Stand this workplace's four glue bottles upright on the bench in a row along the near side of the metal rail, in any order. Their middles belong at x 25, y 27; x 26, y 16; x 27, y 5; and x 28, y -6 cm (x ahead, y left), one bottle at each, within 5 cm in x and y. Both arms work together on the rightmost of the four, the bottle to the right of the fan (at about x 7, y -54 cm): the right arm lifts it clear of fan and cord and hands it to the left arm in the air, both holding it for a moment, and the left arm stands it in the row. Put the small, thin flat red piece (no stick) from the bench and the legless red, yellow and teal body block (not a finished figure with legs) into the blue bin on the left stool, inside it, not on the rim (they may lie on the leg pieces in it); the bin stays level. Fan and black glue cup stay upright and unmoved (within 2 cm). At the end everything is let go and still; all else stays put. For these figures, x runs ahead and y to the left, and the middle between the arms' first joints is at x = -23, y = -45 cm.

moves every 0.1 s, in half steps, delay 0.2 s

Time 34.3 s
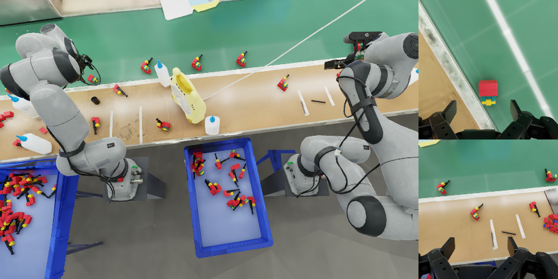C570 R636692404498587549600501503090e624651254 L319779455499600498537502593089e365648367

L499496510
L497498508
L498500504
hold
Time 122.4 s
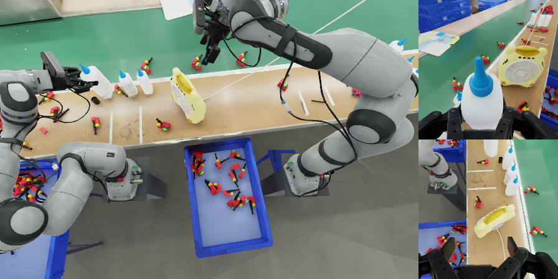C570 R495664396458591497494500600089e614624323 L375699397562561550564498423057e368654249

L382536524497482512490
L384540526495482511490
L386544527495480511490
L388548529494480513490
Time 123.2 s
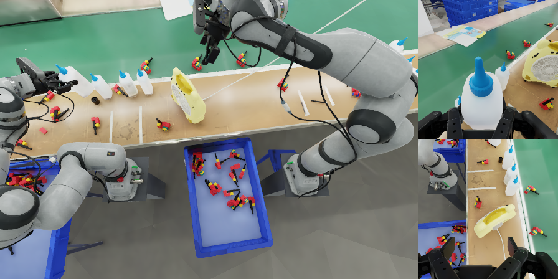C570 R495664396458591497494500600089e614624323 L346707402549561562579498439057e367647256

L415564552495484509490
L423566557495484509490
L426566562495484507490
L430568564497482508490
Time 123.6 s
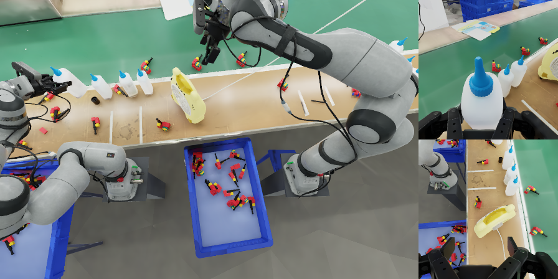C570 R495664396458591497494500600089e614624323 L334716407542562566585498448057e362643262

L434570567497482508490
L438572567497484508490
L440572565497484510490
L444570564497486510490
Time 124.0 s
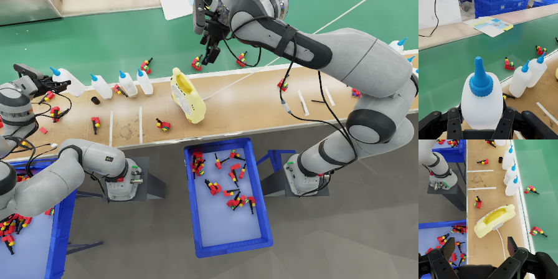C570 R495664396458591497494500600089e614624323 L326726414535562570590497457057e354641272

L448568562497486510490
L457568559499490510490
L463564554499492512490e435516569
L471544543499496512490
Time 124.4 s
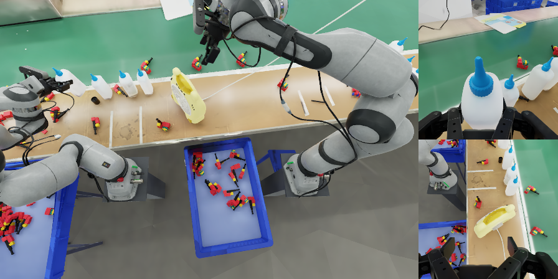C570 R495664396458591497495500600089e614624323 L320738422530563572594496465056e344641281

L477534538501498510490
L482524534503498510490
L482522532505500511490
L484512530505500511490
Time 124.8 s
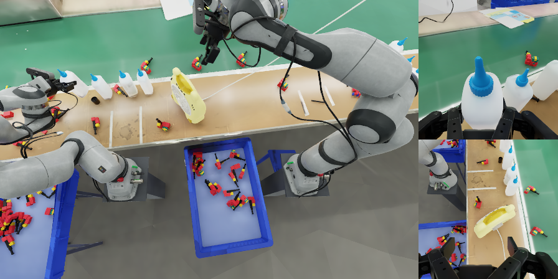C570 R495664396458591497495500600089e614624323 L319747425527565571595495468056e337643288

L488508531507502509490
L488502531509502509490
L488500529509502507490
L488500531509502507490
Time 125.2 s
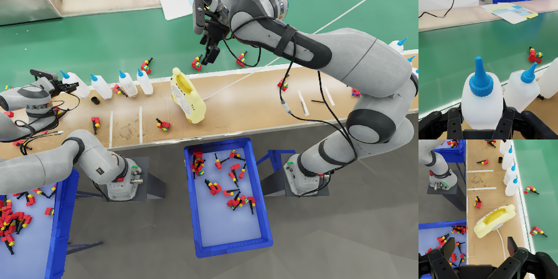C570 R495664396458591497495500600089e614624323 L318751426526567570595496469056e335644292

L490500531509502507490
L488500533509502507490
L488496531509502509490
L488490529509502509490
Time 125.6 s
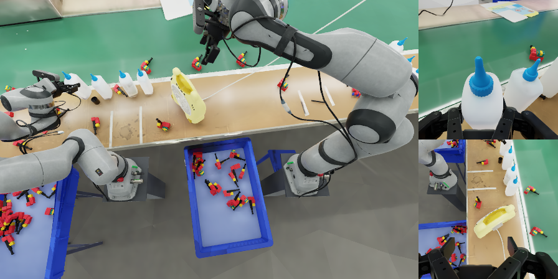C570 R495663396458591498495500600089e614624323 L319754427527566570595495469056e333645293

L487486527509502509490
L487482525509502509490
L485482524509502509490
L485482524509502509490
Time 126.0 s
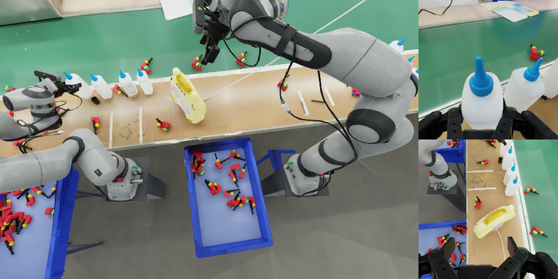C570 R495664396458591498495500600089e614624323 L319755428527566570595495468056e331646294

L489484521509500507490
L494488515506500503490
L499494508
L500496502
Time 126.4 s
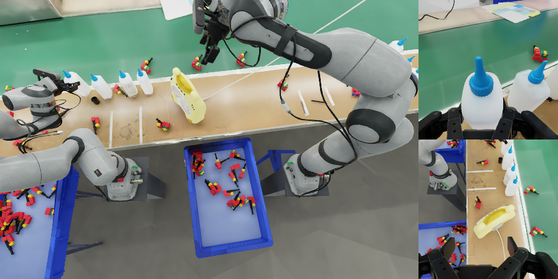C570 R495664396458591498495500600089e614624323 L317753430524565572595500468056e330647294

hold
hold
hold
hold
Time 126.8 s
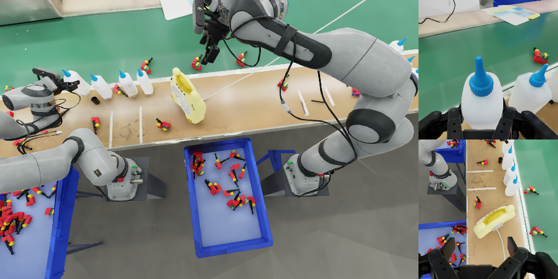C570 R495664396458591498495500600089e614624323 L317753431525564573595500468056e329648294

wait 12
L502516496
L504530497
L504542497
L508550501
L509546507
L511534511
L510526515
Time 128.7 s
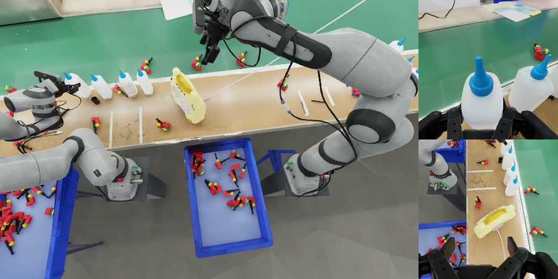C570 R495664396458591497495500600089e614624323 L317758429524566571595499468056e328649295

L508524515506502501490
L508526513506500501490
L508526513506500501490
L508526515506500499490
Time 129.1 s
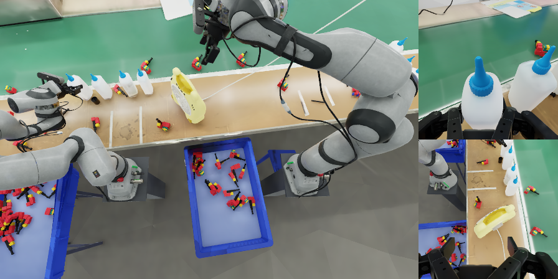C570 R495664396458591497495500600089e614624323 L317761429524566571595499468056e327651296

L510526515506502499490
L508520515506502499490
L506514515506502501490
L504508515506500501490
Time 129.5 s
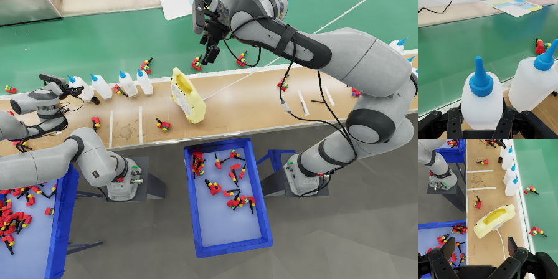C570 R495664396458591498495500600089e614624323 L318764429525566571595499468056e325652296

L502508514
L504508515
L504508515
L507506513
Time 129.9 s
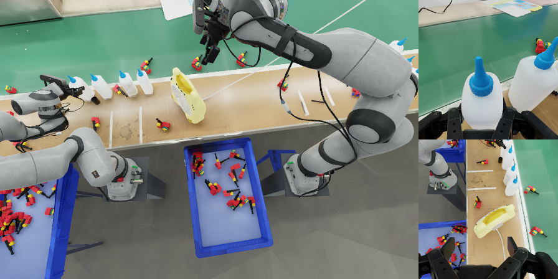C570 R495664396458591498495500600089e614624323 L318764429524566571595499469056e324654296

L503504510
L499500506
L496498503
L494498501
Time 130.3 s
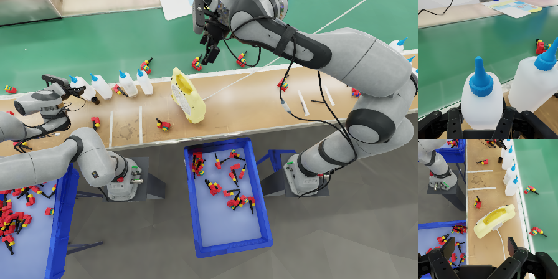C570 R495664396458591498495500600089e614624323 L319765431525564573595499468056e322656296

L494498499
hold
hold
hold
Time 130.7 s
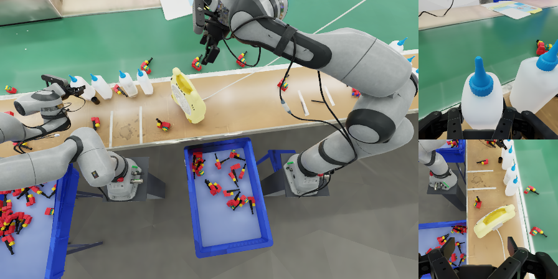C570 R495664396458591498495500600089e614624323 L318765431524564573595500468056e322657296

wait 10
L502500496498502500522
L502500496498502500522
L500498496498500500522
L497498496498500502516
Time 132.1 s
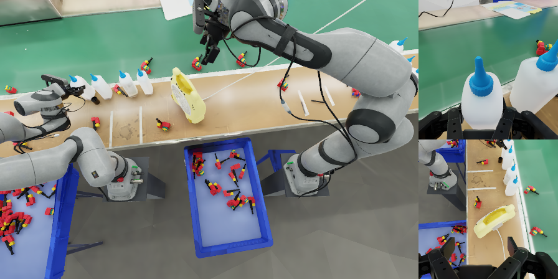C570 R495664396458591498495500600089e614624323 L319765431525564573595500468062e322657296

L491492477
L487486458
L480478435
L478476415
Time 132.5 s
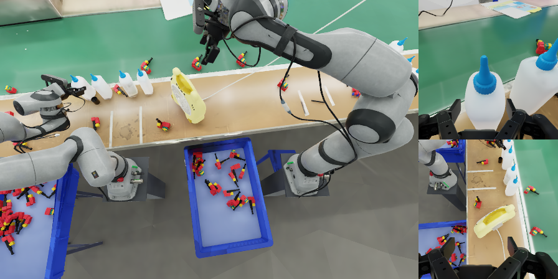C570 R495664396458591498495500600089e614624323 L318764430525564572595500468078e324655294

L475480404498502502500
L474484402494502503500
L462494413485506510500
L455502422478510515500
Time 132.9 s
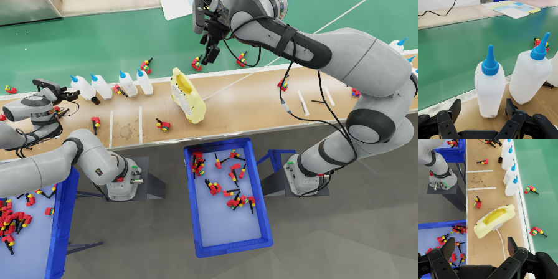C570 R495664396458591498495500600089e614624323 L312761418525565572595499468078e330650287

L446512431470512518500
L437514438465512520500
L429514439461512522500
L423516438461512522500
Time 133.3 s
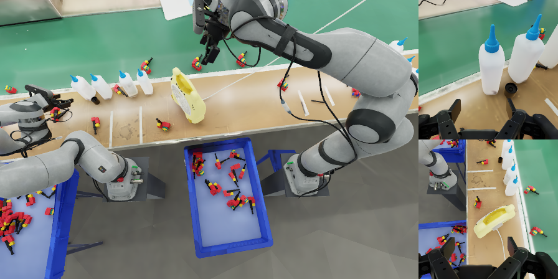C570 R495664396458591498495500600089e614624323 L305761407524574563593501463078e339642288

L420516442461512522500e537458581
L420514446463512522500e525470574
L419512450465512520500
L421512450468512518500
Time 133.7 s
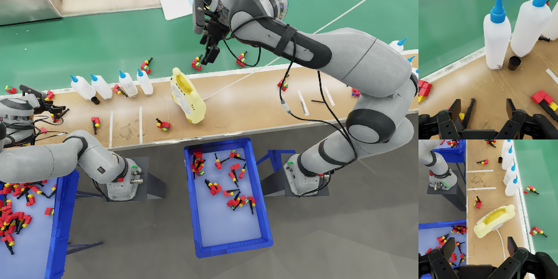C570 R495664396458591498495500600089e614624323 L294764396519587545590502457078e345635298

L421510450468512518500
L421510452468512518500
L423510452468512518500
L423510454470512517500
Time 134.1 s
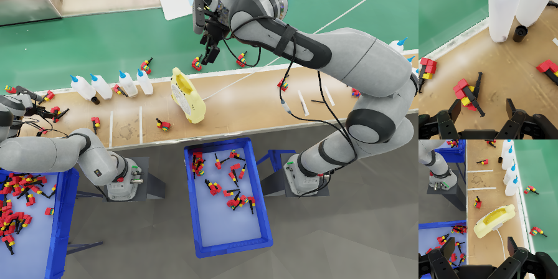C570 R495664396458591498495500600089e614624323 L283766387512596527587502452078e347633306

L427518457472512515500
L426526459474512513500
L434544466479510510500
L440562477483510506500
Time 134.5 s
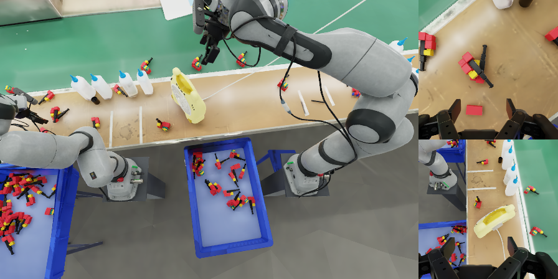C570 R495664396458591498495500600089e614624323 L272768377503600509584502446078e345634310

L453578492492508501500
L465586506498506498500
L472586515503504494500
L479568522505504495500e433552488
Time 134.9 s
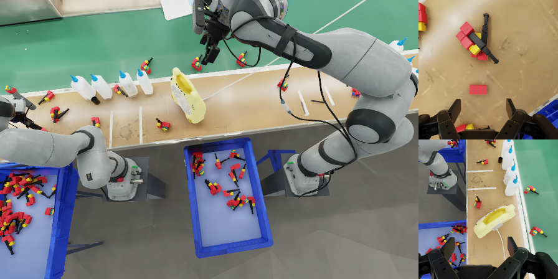C570 R495664396458591498495500600089e614624323 L265773370498600498583500444078e341636312

L481560526506502497500e441548489
L483552526508502497500
L485548522508502497500
L487546521508502497500
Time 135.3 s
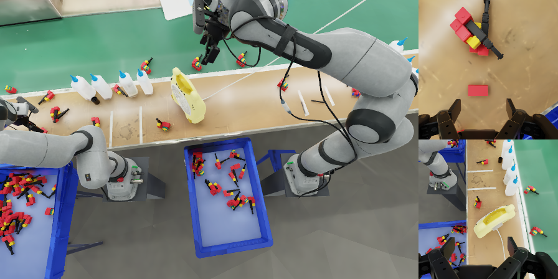C570 R495664396458591498495500600089e614624323 L263780370499600497582499443078e335641311

L487546521508502499500
L487546523508502499500
L489546525508502499500
L489544527506502497500
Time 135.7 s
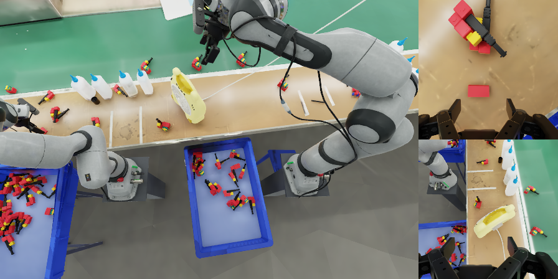C570 R495664396458591498495500600089e614624323 L262783369499600497582499443078e332643310

L491538527506502497500
L493534527506502499500
L493530525506504499500
L495528524506504499500
